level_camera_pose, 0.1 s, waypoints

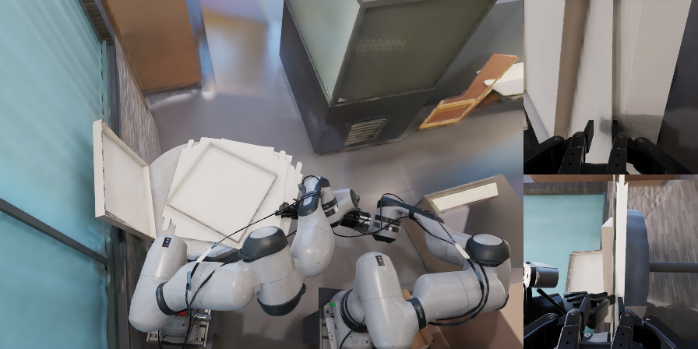R 261 1272 505, -97 -4 23, -4 100 0, 38. L 106 1264 483, -70 71 10, 70 70 -11, 28. Camera 1286, 2 88 47, 100 -2 0
R565818376403496523496600500038 L526816371430571510570570489028

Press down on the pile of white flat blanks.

R560823376408488537488599503038 L524809371430571511570571490028
